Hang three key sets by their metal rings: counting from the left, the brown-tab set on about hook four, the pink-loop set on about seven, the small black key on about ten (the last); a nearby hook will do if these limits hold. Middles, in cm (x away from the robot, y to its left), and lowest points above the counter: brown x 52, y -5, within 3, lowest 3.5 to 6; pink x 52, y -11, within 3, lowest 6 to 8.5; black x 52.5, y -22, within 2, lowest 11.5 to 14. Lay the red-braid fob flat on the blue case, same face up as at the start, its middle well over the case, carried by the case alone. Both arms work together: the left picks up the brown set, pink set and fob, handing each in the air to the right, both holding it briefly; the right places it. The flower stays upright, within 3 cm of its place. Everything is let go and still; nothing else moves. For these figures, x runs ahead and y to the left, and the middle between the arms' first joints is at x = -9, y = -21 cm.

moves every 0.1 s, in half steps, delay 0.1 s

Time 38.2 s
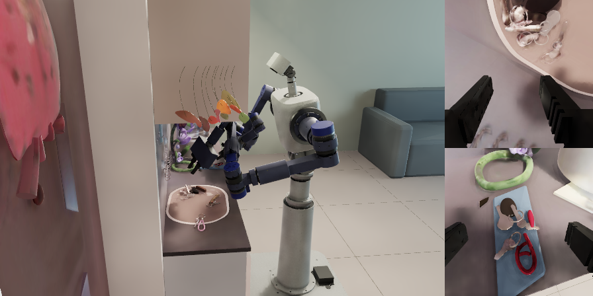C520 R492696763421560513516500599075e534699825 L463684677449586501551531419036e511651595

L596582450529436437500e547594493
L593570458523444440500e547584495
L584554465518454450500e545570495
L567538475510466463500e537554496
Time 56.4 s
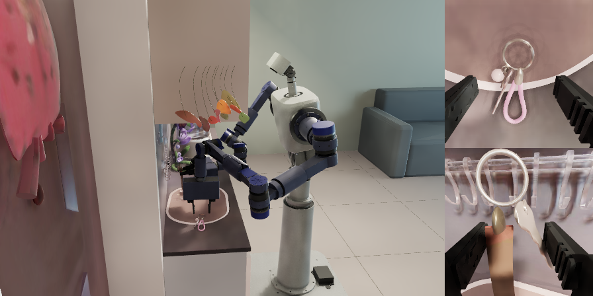C520 R450670649405503469469502595041e520677758 L477703616500600504600499509058e530640545

R477512493
R485508494
R487506494
R482508496
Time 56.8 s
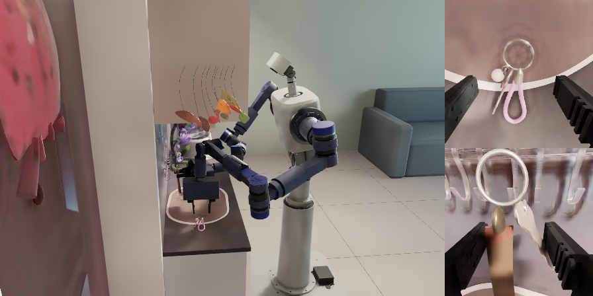C520 R446673647405503469469501595041e519676757 L477703616500600504600499509058e530640545

R482508496
R484506496
R492504497
R492504499
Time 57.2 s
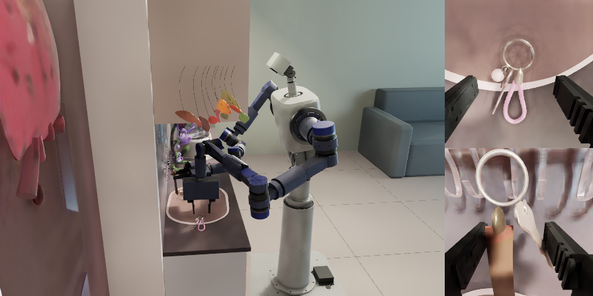C520 R443674647405503469469501595041e519675756 L477703616500600504600499509058e530640545

R488504497
R488504497
R494502499
R496504500
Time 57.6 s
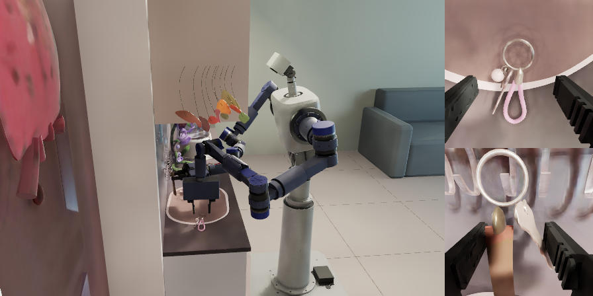C520 R441675646405503469469501595041e519675755 L477703616500600504600499509058e530640545

R494506499
R494508499
R494508499
R496506500
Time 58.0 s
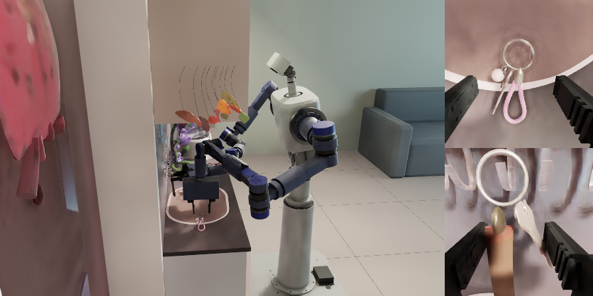C520 R440676646405503469469501595041e519674755 L477703616500600504600499509058e530640545

R498504500
R496504500
R496506500
R498506500
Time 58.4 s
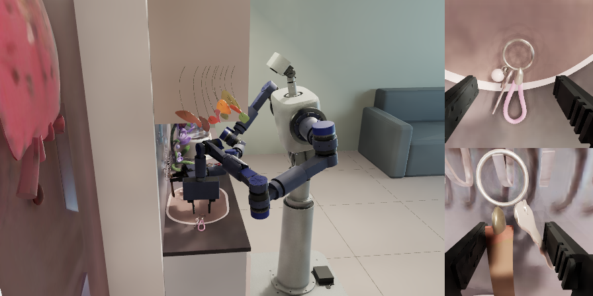C520 R439677646405503469469501595041e519674755 L477703616500600504600499509058e530640545

R498504500
R498504500
R498504500
R498504500
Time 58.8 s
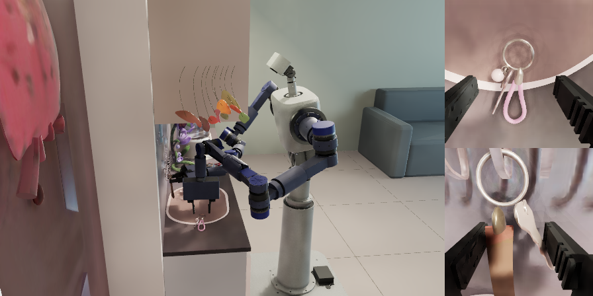C520 R439678646405503469469501595041e519674755 L477703616500600504600499509058e530640545

R498504500
R500504500
R500504500
R500504500
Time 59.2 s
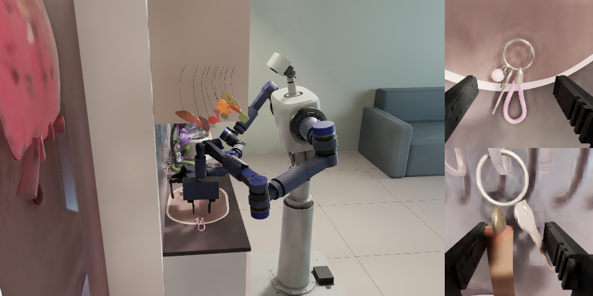C520 R438679646405503469469501595041e519674755 L477703616500600504600499509058e530640545

R498506500
R498506500
hold
hold
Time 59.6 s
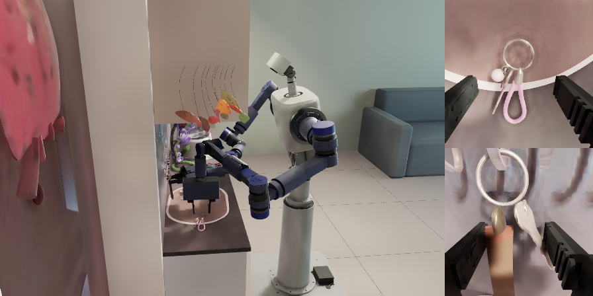C520 R438679646405503469469502595041e519674755 L477703616500600504600499509058e530640545

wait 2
R500500500500500500514
R500500500500500500511
R500500500500500500510
hold
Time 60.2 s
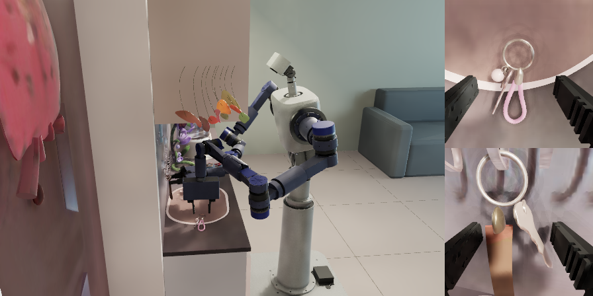C520 R438679646405503469469502595052e519674755 L477703616500600504600499509058e530640545

hold
hold
R528480503
R556460506
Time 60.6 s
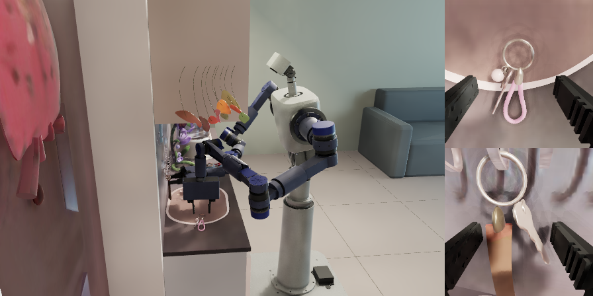C520 R438679646405503469469502595052e519674755 L477703616500600504600499509058e530640545

R566454507
R564454507
R536474504
R510494501
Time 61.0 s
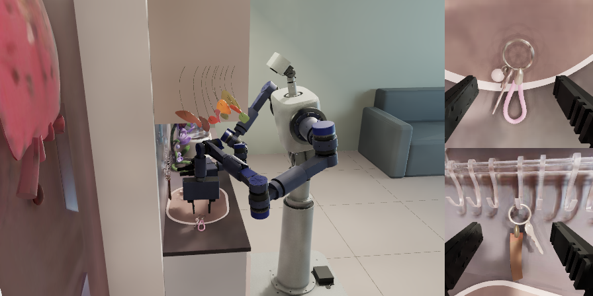C520 R451669647405502469469502595052e520677756 L477703616500600504600499509058e530640545

hold
hold
hold
R502504500496498498500e500502502
R512514499485496488500e503512510
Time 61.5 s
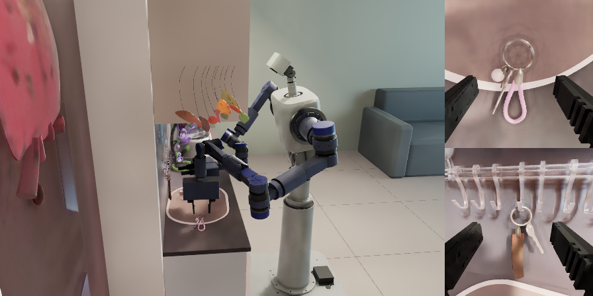C520 R452669647405503469469502595052e521677757 L477703616500600504600499509058e530640545

R528526499469490474500e508524521
R546534499456486463500e510534535
R560536503447486456500e515542544
R574530504437484447500e521548551
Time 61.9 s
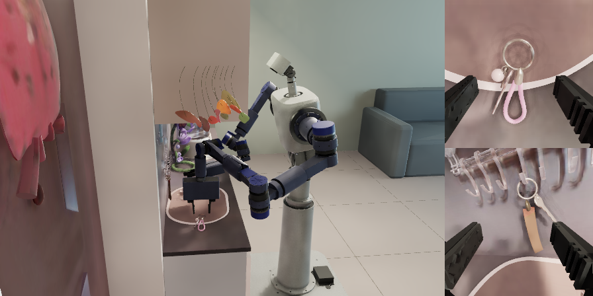C520 R459674647410513459466534588052e522683762 L477703616500600504600499509058e530640545

R587522510430484440500e525552561
R597508517428484438500e531552566
R606494522429484436500e535550568
R610478528431484434500e537546566
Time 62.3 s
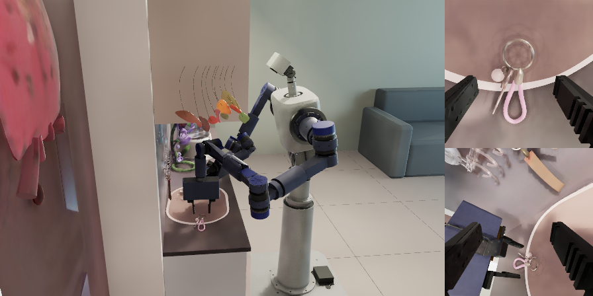C520 R479677649425524439485584552052e528693774 L477703616500600504600499509058e530640545

R607466534437484437500e539542565
R603458537442486439500e538536558
R592454538452488446500e535528552
R576456537460488457500e529522543
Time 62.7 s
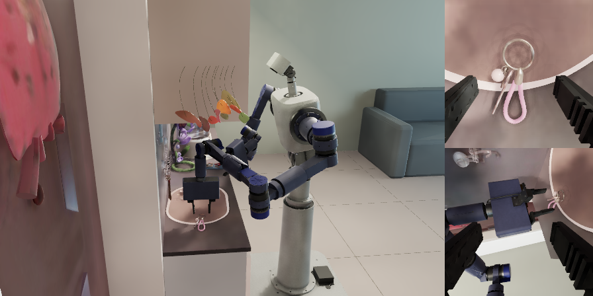C520 R502669656444522420526596508052e535701787 L477703616500600504600499509058e530640545

R557466530471492469500e524516535
R532480520484496482500e514508520
R513492507495498493500e505502509
hold
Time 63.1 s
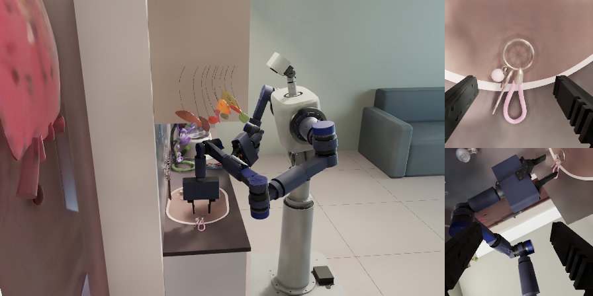C520 R512663661452517414544590493052e540704793 L477703616500600504600499509058e530640545

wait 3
L499504508e495502506
L498508522e488504515
L497508526e486502517
L498504514e493500509
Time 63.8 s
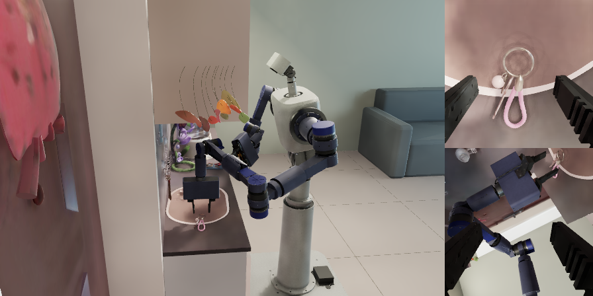C520 R512663661452517414544589493052e540704793 L477703618500600504600500509058e529640546

hold
hold
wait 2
L502512502500502500492
L502524504500504500492
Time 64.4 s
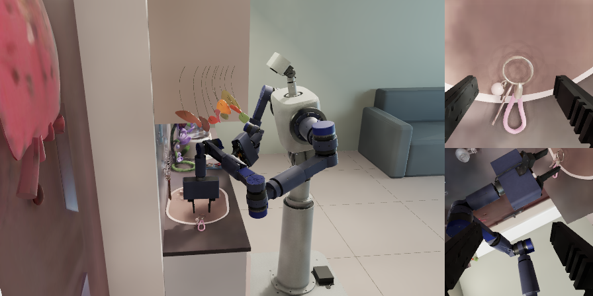C520 R512663661452517414544589493052e540704793 L477704620500600504600500508056e528641547

L502524504
L502524502
L502526502
L502520502
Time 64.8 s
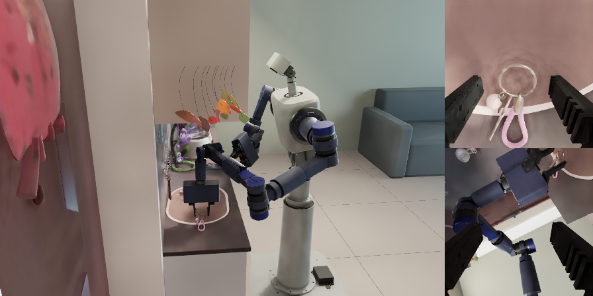C520 R512663661452517414544589493052e540704793 L477709620500600504600500507051e529643547

L500514500
L500508500500502500460
L500502500500502500460
L500500500500500500463
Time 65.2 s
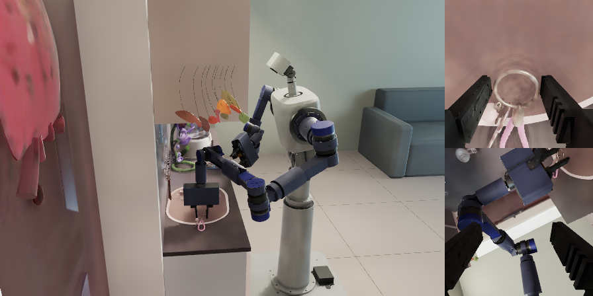C520 R512663661452517414544589493052e540704793 L477711620500600504600500507033e529644547

L500500500500500500472
L500500500500500500472
L500500500500500500472
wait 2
L502484500
L502468500
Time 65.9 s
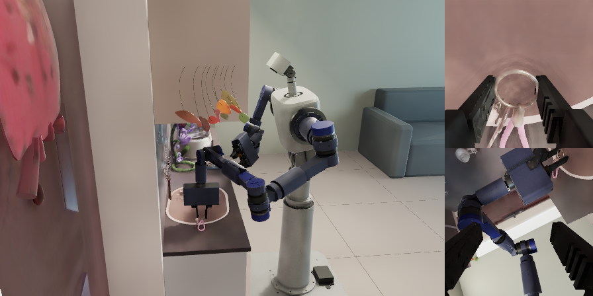C520 R512663661452517414544589493052e540704793 L477711620500600504600500507029e529643547

L504448500
L506438501
L506430503
L508428503
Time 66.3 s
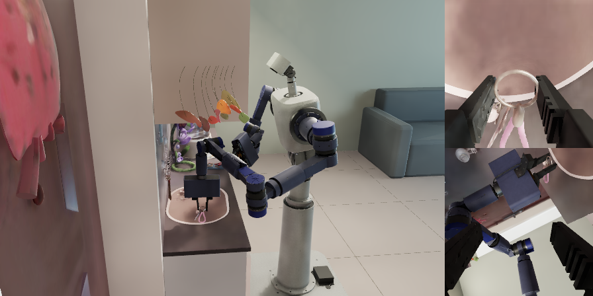C520 R512663661452517414544589493052e540704793 L478700620500600504600499507029e528639547

L504456500
L502488500
hold
hold
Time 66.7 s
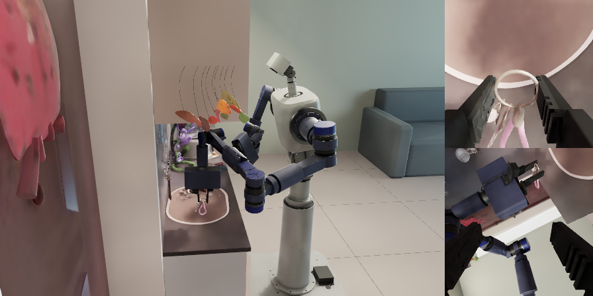C520 R512663661452517414544589493052e540704793 L479693621500600504600500507029e527636547

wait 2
L501500506502498498490e500504502
L508500521509490493490e499516506
L517502542518480486490e499532512
L529502562524472479490e498546518
L538498577529466471490e499560524
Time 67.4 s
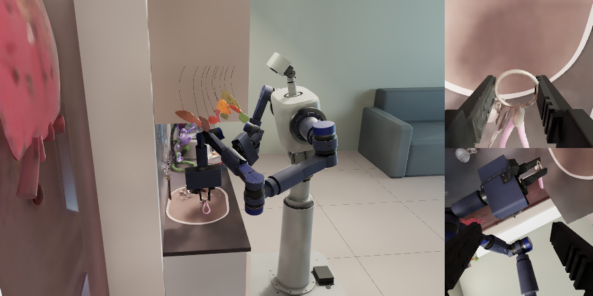C520 R512663661452517414544589493052e540704793 L482693627506599514598491517029e527641549

L545492587534460462490e502574532
L550484594537456452490e508584537
L552474594538456444490e516592542
L551462588539456436490e523596545
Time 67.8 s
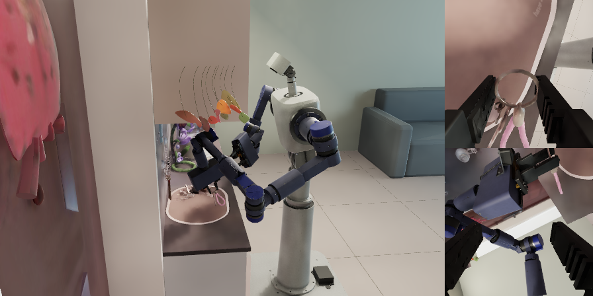C520 R512663661452517414544589493052e540704793 L491689645527586543580455540029e529656555

L548452578540458428490e533598548
L541446563541460422490e541600549
L531444546539466418490e549596550
L521446526537474418490e553588552
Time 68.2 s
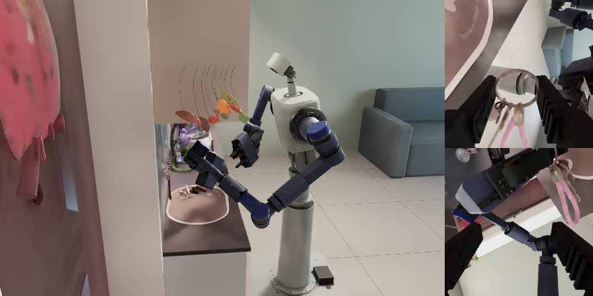C520 R512663661452517414544589493052e540704793 L499678660546548575529412539029e536676565

L513450509535480423490e555580550
L507458495532484429490e557570547
L502468486529490437490e554558542
L498478484526494449490e544546535
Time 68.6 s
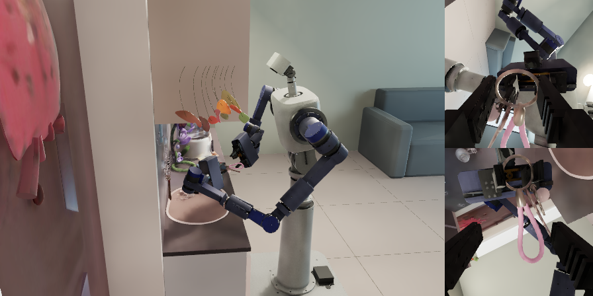C520 R512663661452517414544589493052e540704793 L501669661548506587477404519029e546691574

L498486486518496464490e535532526
L497492490510498479490e523518515
L498498496505498492490e510508505
hold
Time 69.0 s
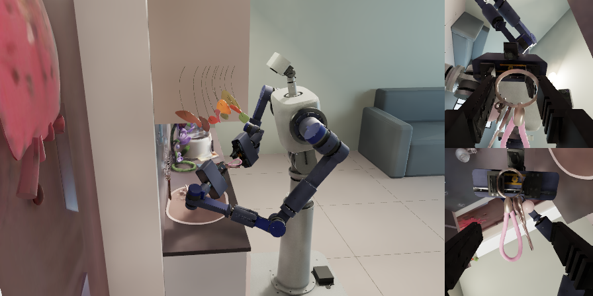C520 R512663661452517414544589493052e540704793 L501666658543480588450413505029e553698580

hold
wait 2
R493504489
R488506481498498500500
R487506476498496498500
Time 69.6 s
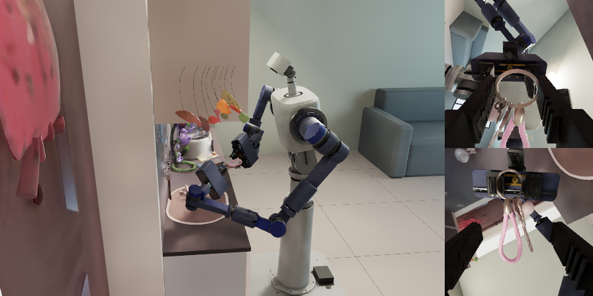C520 R512663661452517414545589493052e540704793 L501666658543480588450414505029e553698580

R488506481
R488506481
R488506479500498500500
R487506476500496498500
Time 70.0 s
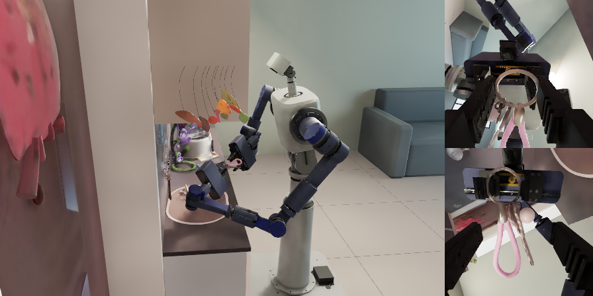C520 R509665656454517413546589493052e537703791 L501666658543480588450414505029e553698580

R490504483
R492502485
R490504483
R493502489500500500460
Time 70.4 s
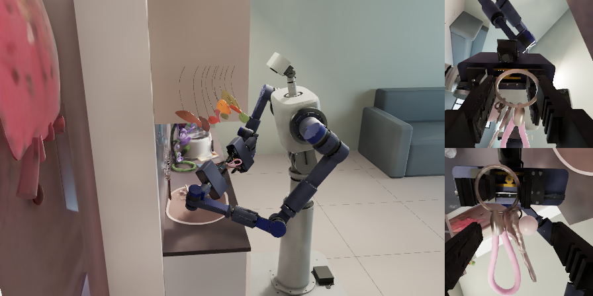C520 R507666652456518412547588494052e535702789 L501666658543480588450414505029e553698580

R498500496500500500460
R500498500500500500460
R500500500500500500467
R500500500500500500467
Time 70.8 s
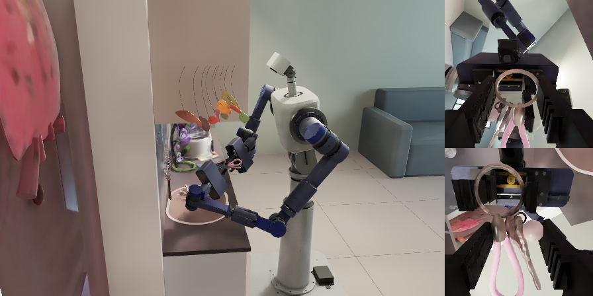C520 R506666651456517412547588494034e535701789 L501666658543480588450414504029e553698580

R502500500500500500467
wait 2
L500500500500500500514
L500500500500500500515
L500500500500500500512
hold
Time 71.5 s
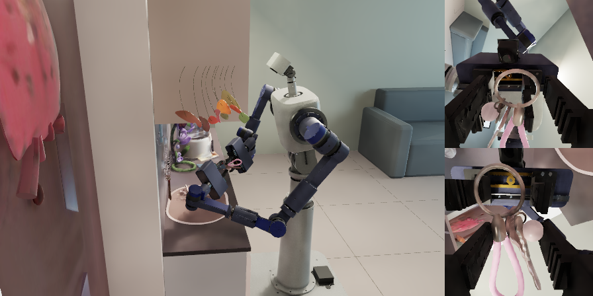C520 R506666651456517412547588494034e535701788 L501666658543480588450414505042e553698580

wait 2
R503482508 L490482479
R508464517 L481464456
R512458519 L482458446
R510458521 L488460446
